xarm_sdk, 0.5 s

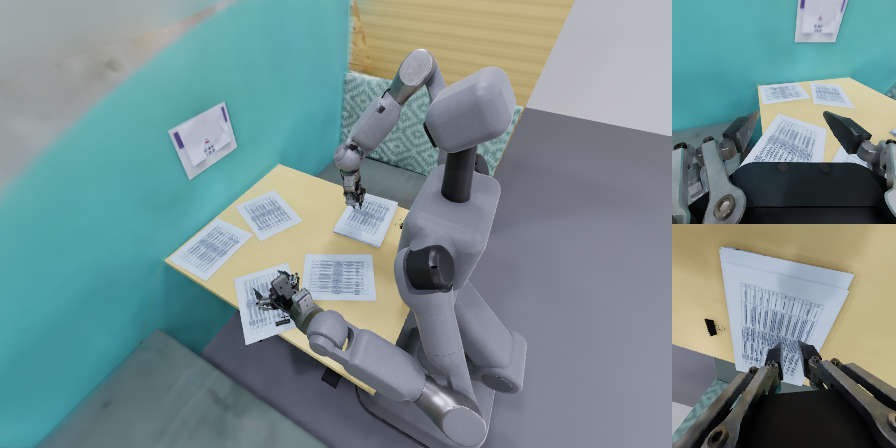R 369 -221 96, -8 -23 -97, 91 38 -16, 24. L 415 328 214, 92 -28 -28, -28 -96 3, 88. Camera -23 672 991, 34 -61 -72, -87 -49 0
right.set_servo_cartesian([369.1, -221.3, 96.3, -170.7, 10.2, 114.1])
right.set_gripper_position(231)
left.set_servo_cartesian([414.5, 327.5, 213.8, 174.5, -73.5, -11.0])
left.set_gripper_position(850)

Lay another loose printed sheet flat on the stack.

right.set_servo_cartesian([447.1, -200.5, 102.5, -173.2, 9.9, 123.8])
right.set_gripper_position(275)
